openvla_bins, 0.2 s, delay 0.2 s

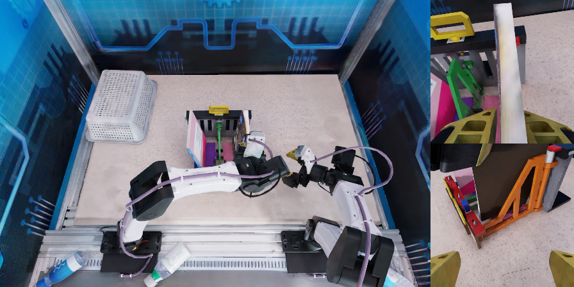R 238 70 899, -79 -23 57, 52 -75 42, 69. L 103 9 890, -5 -57 82, 99 7 11, 13. Camera 970, -1 -49 -87

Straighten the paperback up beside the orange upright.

128 128 128 128 128 128 192 128 129 129 128 128 128 0
